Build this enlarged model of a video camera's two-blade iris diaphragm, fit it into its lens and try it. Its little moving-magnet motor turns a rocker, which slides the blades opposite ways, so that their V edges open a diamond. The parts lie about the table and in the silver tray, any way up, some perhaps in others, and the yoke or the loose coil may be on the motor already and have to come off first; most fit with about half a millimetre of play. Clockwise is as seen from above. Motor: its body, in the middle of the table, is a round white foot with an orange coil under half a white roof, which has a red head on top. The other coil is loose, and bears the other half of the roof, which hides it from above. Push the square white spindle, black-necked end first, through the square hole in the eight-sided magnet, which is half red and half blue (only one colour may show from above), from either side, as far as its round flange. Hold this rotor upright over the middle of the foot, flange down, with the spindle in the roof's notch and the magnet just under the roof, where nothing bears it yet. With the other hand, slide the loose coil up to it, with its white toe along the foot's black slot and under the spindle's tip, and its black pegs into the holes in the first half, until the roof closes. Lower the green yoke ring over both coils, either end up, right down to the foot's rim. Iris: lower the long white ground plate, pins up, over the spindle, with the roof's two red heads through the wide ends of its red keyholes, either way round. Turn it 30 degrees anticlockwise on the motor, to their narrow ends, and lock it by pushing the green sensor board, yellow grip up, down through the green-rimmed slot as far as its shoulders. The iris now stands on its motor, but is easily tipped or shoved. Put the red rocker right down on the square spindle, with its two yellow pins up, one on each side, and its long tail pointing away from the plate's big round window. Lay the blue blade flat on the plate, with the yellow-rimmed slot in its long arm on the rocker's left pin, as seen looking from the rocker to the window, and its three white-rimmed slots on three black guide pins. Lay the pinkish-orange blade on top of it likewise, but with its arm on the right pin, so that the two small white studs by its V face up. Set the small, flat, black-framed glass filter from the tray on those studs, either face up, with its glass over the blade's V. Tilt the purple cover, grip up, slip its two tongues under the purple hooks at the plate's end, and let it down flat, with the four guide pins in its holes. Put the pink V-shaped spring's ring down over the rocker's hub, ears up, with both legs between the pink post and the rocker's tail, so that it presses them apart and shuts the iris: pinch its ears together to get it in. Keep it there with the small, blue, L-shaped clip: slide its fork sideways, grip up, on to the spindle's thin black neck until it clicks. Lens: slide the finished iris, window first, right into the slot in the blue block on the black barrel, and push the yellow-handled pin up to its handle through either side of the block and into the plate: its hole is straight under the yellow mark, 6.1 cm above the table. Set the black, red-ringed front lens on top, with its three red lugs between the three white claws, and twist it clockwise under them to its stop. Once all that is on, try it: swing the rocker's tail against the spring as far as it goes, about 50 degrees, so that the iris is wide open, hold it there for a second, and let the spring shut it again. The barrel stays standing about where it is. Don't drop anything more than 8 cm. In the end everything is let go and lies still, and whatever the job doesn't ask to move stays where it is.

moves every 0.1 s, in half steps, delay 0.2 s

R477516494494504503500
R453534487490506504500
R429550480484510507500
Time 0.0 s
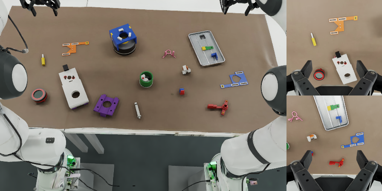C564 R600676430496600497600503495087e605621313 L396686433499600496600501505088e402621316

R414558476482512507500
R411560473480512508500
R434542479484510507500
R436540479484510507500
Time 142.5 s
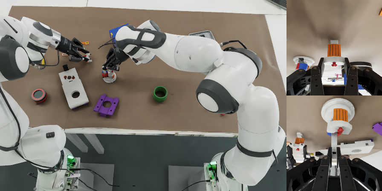C564 R455739402431571487520502402012e565639328 L430749427570571504494500600043e397627332

R523498489
R521498490
R520500489
R520500489
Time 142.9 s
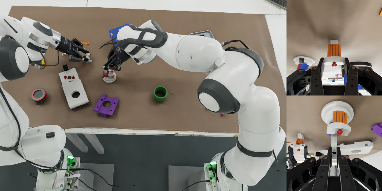C564 R456739402431571487520502402012e566639328 L430749427570571504494500600043e397627332

R520500489
R520498489
R517498489
R517498489
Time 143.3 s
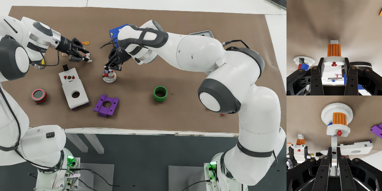C564 R457739402431571487520502402012e566638328 L430749427570571504494500600043e397627332

R514498489
R514498489
R511498489
R509498492
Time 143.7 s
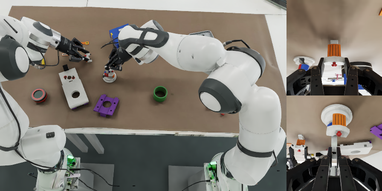C564 R458739402431571487520502402012e567638328 L430749427570571504494500600043e397627332

R506498494
hold
hold
hold
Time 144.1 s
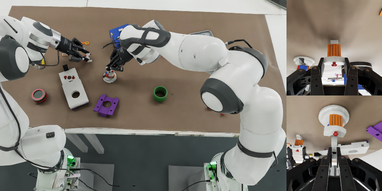C564 R459738401431571486521501402012e568637327 L430749427570571504494500600043e397627332

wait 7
L501484499
L501468499
L506450486
L511436472
L520446443
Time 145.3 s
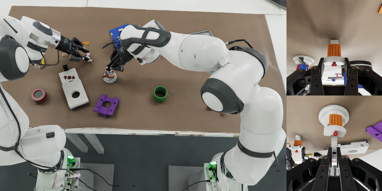C564 R460738401431571485521501402012e568637327 L431748427571570504495500600043e397627331

L527462417
L530480403
L537494393
L541502397
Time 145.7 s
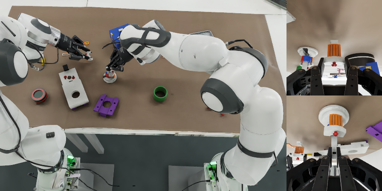C564 R460738401431571485521501402012e568637327 L434742423571570502496501600043e399624326

L541504408503492500490
L528504435506492500490
L528506449508494500490
L528508460510494501490
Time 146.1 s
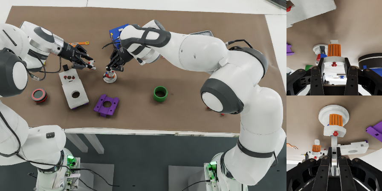C564 R460738401431571485521501402012e568637327 L439743409571570499497504600043e402621317

L530510465510494501490
L530510468510496501490
L521504473510496501490
L517502480510496501490
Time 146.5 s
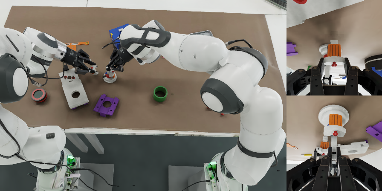C564 R460738401431571485521501402012e568637327 L443744404571570500496505600043e403620314

L516502487510494501490
L517504489510494501490
L520506489510496501490
L520506489510496501490
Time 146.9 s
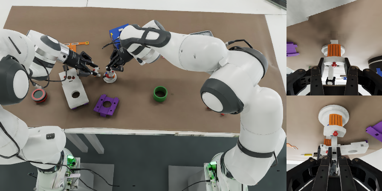C564 R460738401431571485521501402012e568637327 L445746402571570500496504600043e404620313

L518506490508496500490
L511504492508496500490
L507502493508496500490
L503502494508496500490
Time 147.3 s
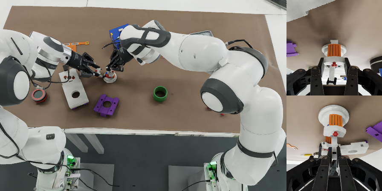C564 R460738401431571485521501402012e568637327 L448747401571570500496504600043e405620313

L503502494508496500490
L501502496508496500490
L501502496508496500490
L503500494507496501490
L501498493
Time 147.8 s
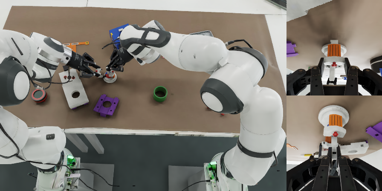C564 R460739401431571485521500402012e568637327 L448747401572570501496503600043e405620313

L501494496
L499492499
L497494500
hold
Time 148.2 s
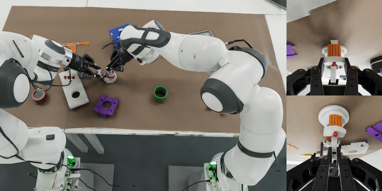C564 R460739401431571485521500402012e568637327 L449747400571570504494500600043e405620311

hold
hold
hold
hold
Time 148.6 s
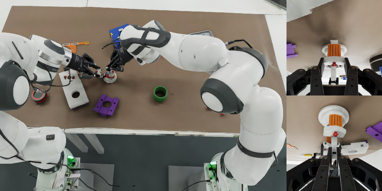C564 R460739401431571485521500402012e568637327 L448747400571571505494500600043e406620310

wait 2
R503500503500504500490 L504502501
R506498503499506501490 L507504501
R506498500499506501490 L507504501499504499490
R506498497 L508504503
R507500496 L507504504
R507500496 L508506506499504499490
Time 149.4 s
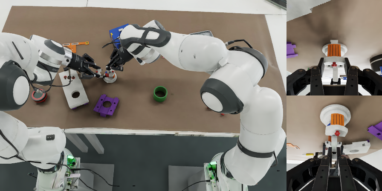C564 R459738402430570487520501402012e568637327 L449747400571570504494500600043e406620310

R507500496 L510506507
R507500496 L510506507
R506500494 L511504509
R506500494 L513504510
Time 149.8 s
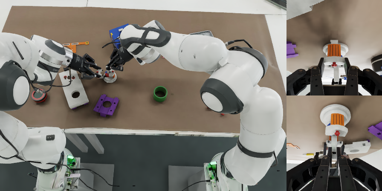C564 R459738402430570487519501402012e568637327 L449747400571570504495500600043e406620310

R506498494 L514504511
R504496493 L517504511
R503496494 L516504513
R503494494 L517504514
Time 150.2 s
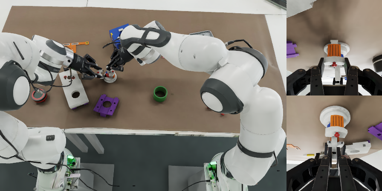C564 R460739402430570487518500402012e568637327 L450747399571570503496500600043e406620310

R503494494 L517504514
R501494496 L518504516
R501494496 L520504514
R500496497 L520504514
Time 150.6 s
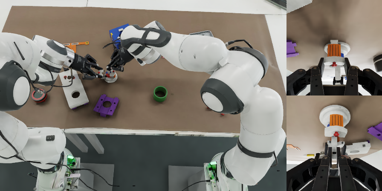C564 R460739402430570487518500402012e568637327 L452747399571570503496500600043e406620310

L521506516
L520506517
L516506516
L513506516
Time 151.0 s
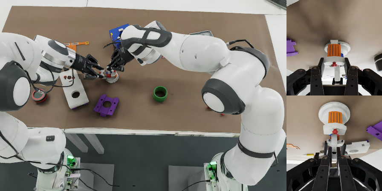C564 R460738401430570487518500402012e568636327 L453747399571570503497500600043e406620310

L510506516
L510504516
L510504516
L508504514
L506504511
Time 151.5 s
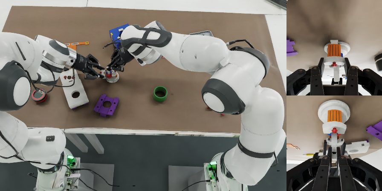C564 R460738401430570487519500402012e568636327 L454747399571570503497500600043e406620311

L501502507
hold
L494498500
L493498499
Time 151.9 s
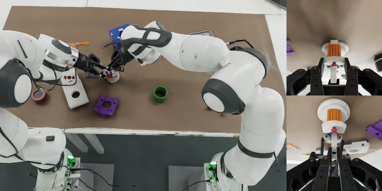C564 R460738401430570487519500402012e568636327 L456748401571570502497500600043e406620313

L494498497
L496498499
L499498496
L499498496
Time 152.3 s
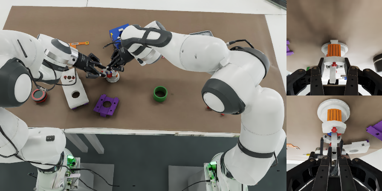C564 R460738401430570487518500402012e568636327 L455748401571570503496500600043e406620313

L499498496
L499498496
R504502504 L500498497
R510502510 L500498500
R508502509 L499498501
R507502507 L500498503
R504502501 L501496504
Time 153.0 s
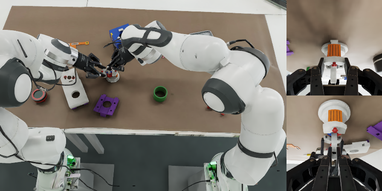C564 R461738402430570487518500402012e569636327 L455748401571570503496500600043e406620313

L503496506
L504498504
L507498504
L507498504
L507498504
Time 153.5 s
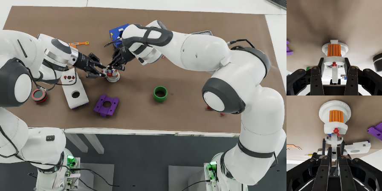C564 R462738402430570488517500402012e569636327 L455748402571570503496500600043e406620313

L508498506
L510500504
L510500504
L511500503
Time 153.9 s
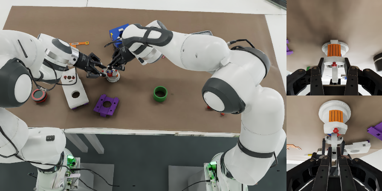C564 R461738402430570487518500402012e569636327 L456747402571570502497500600043e406620313

L513500504
L513500504
L514500506
L514500506
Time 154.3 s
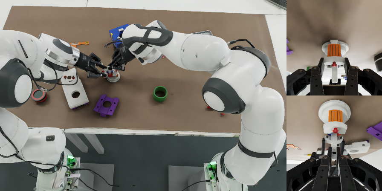C564 R462738402430570487518500402012e569636327 L457747401571570502497500600043e407620313

L514500506
L514500506
L514500506
L516500507
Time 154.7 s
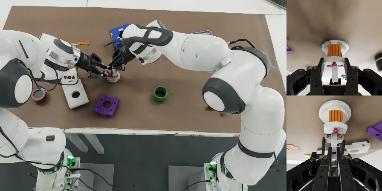C564 R462738402430570487518500402012e569636327 L458747401571570502497500600043e407620313

L514500506
L514500506
L513500504
L511500506
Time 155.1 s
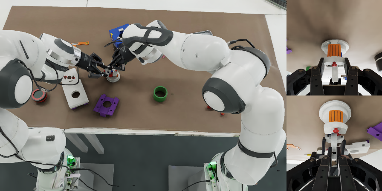C564 R462738402430570487518500402012e569636327 L458747402571570502496500600043e407620313

L511500506
L510500504
L510500504
L507500504
L501500504
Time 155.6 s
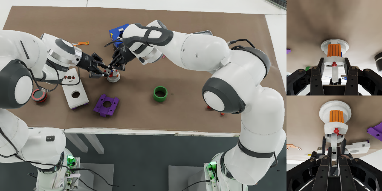C564 R462738402430570487518500402012e569636327 L459747402571571503496500600043e407620313

hold
hold
hold
hold
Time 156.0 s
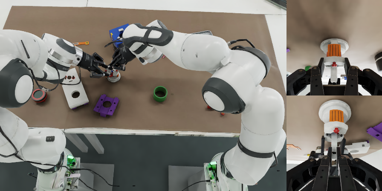C564 R462738402430570487519500402012e569636327 L460748402571570503496500600043e407621314

R497500500501500499514 L497498500501502499514
R497500500501500499512 L499498499501502499512
R497500500500500500512 L499498499501502499512
L499500499500502500508
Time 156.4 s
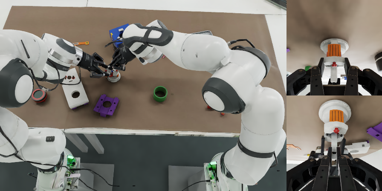C564 R462738402430570487519500402016e569636327 L460747402571570503496500600045e407621314

R501500504 L496504496
R501500504 L494506494
R501500504 L494506494
R501500504 L496504496
R501500504 L496504496
R501500504 L496502496
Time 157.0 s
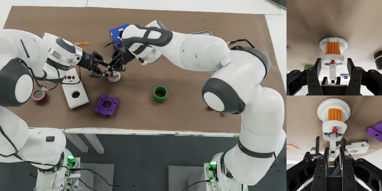C564 R461738402430570486519500402024e569636327 L460747403572570503496500600055e407621314

R501500504 L496502496
R501500504 L496502496
R501500504 L496502496
L496502496
L496502496
L496502496
L497500497
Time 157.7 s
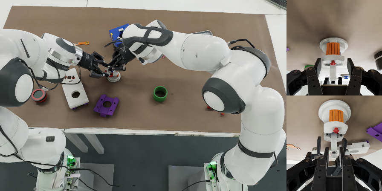C564 R462738402430570487519500402024e569636327 L460747403572570502496500600055e407621314

hold
hold
hold
R507492501 L489490500
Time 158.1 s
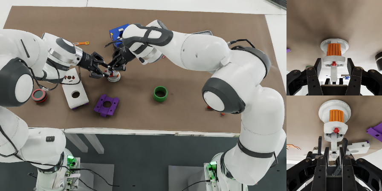C564 R462738402430570487519500402024e569636327 L460747402571570502497500600055e407621314

R514482503 L482480499
R531466506 L466464500
R548450506 L456448498
R568440500500498494500 L463440500504510501500
R585436489500496492500 L477438500507522501500
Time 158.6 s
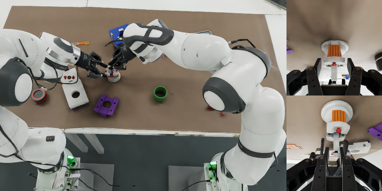C564 R463737404430570488518501402024e570636327 L457746402571570501498500600055e406620314

R599442475500496486500 L494448503508528503500
R610452464501496484500 L506460509508530503500
R616458455500494483500 L510470513510532501500
R591472455499496487500 L508480511508524500500
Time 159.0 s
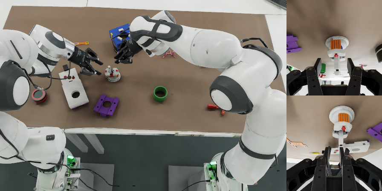C564 R472730408433573490519504402024e575632325 L452740401570571495510498600055e406620310

R592474454499496487500 L510484516508524500500
R596478455499496487500 L508488517507526501500
R608476455499496484500 L510488518507530501500
R592478456499496487500 L513490521506524500500
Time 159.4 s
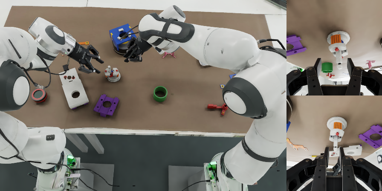C564 R484725407438578491520505402024e581627320 L452736400568572488523494597055e406620310

R595474456499496487500 L515490521506526500500
R599474452500496486500 L518490521506528500500
R608476452499496484500 L520490520507532501500
R592478454499496487500 L523490520506526500500
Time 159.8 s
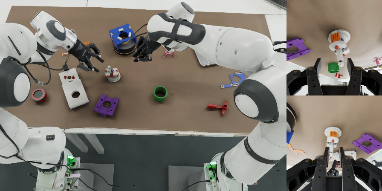C564 R495723406443582492522506403024e587624315 L452735401565574481536492593055e405620313

R595478454499496487500 L527492521506526500500
R599478452499496487500 L528492520507530501500
R608478452500496486500 L531492520507534501500
R589480454500498489500 L528492520506526500500
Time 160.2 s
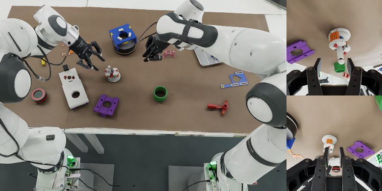C564 R507720404449586493524506403024e593621310 L452733402561575475548490587055e405621316

R591480452500498489500 L530494521506526500500
R596480449499496487500 L530494521506530503500
R606480451499496484500 L531494520506534503500
R589482454499498487500 L532494521506528503500
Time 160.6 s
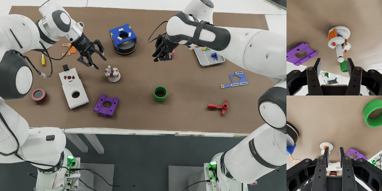C564 R519717402455589494526507404024e599619305 L453732402556577469560489579055e405622319

R589480454500498489500 L535496521504528501500
R595482451500496486500 L534500520506530503500
R605482449500496486500 L534500520506532503500
R586484454500498489500 L532500521504526501500
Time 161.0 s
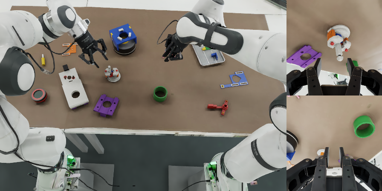C564 R531715401461592495528506404024e604618300 L455732403548579463571489570055e405623323

R588482452500498489500 L534502520504528501500
R592484451500496486500 L532504521504530501500
R602484449501496484500 L534506520506534503500
R584486454500498489500 L534504520504526501500
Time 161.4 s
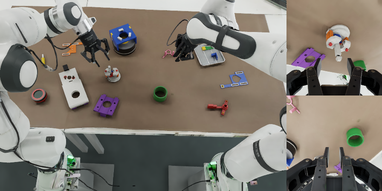C564 R543712399467594496530506405024e609617295 L456732404541581458580490559055e406625326

R585486452500498489500 L535506518504528501500
R591486452500496489500 L532508518503530503500
R601484451500496486500 L531510517504534504500
R582488455500496489500 L534508517503526503500
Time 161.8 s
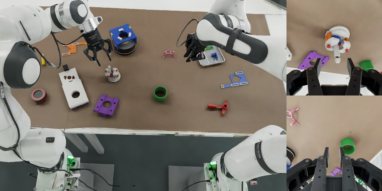C564 R555710397474596497531505405024e613618290 L457733405533583455588491547055e407627330

R584486454500496489500e526508435 L534510517503528503500
R588488452501494487500 L532512516504530504500
R599486452503492486500 L531512514504534504500
R579490455503492489500 L532510513503526503500
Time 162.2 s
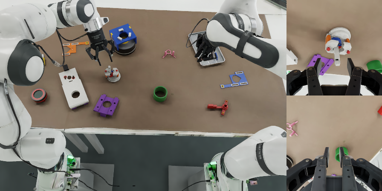C564 R567707396480598497532504405024e616618285 L458735406523584452594494534055e408629334

R579488452503490489500 L532510513503528503500
R584488451503490486500 L530512513503530506500
R592488451501490484500 L530514513503534506500
R574492455500490489500 L532510513501526504500
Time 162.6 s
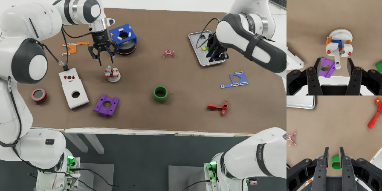C564 R579705394487599499533503406024e617619280 L458737406513586450598497521055e410630337

R568492455501490490500 L535518510501518501500
R562494458500490492500 L534524509501512499500
R558496459500492492500 L530526507501510499500
R552498459500492494500 L530526507501508499500
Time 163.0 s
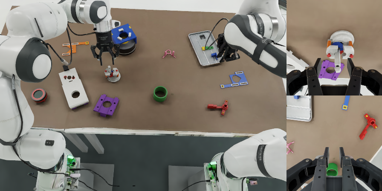C564 R590703392493600500535502406024e618620276 L459739406504586450600501510055e411632340

R540500463500492494500 L530520510503506497500
R534502463499492496500 L532514513504504496500
R531502463499492496500 L531508514506504497500
R531502463499492496500 L531506514506504497500
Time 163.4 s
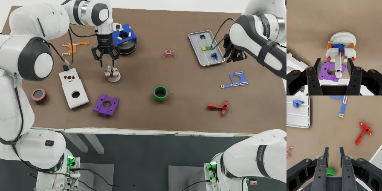C564 R596701391497600501536502407024e619620273 L459742405503586448600502508055e412634341

R531502463500492497500 L531504514506504497500
R531502463500494497500 L532504513506504497500
R530502462500494497500 L527504510
R524502462500494497500 L518504507
